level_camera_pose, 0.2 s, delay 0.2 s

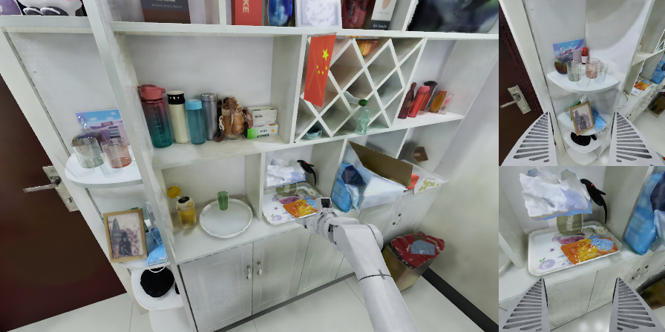R 267 644 627, 3 64 77, 100 -2 -2, 119. L -608 225 297, 24 53 81, 96 0 -28, 109. Base. Camera 788, 0 51 86, 100 0 0
R567661407503564577600498498119 L348556324524553581596500472109 B500500500

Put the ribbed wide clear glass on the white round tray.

L348556324524554581596500472109 B520500486
